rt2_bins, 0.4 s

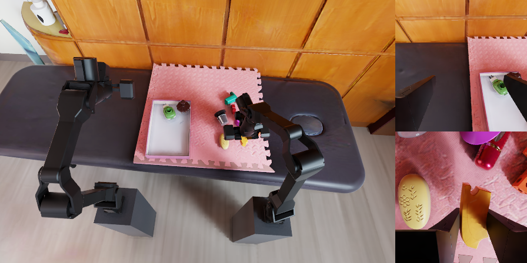R 310 -195 56, 10 1 -99, 13 -99 1, 25. L 352 308 315, 78 0 -62, 1 -100 1, 85. Camera -162 -7 926, 49 1 -87, 6 -100 2

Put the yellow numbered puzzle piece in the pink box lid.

0 114 214 146 129 126 168 230 128 128 128 128 128 128 2
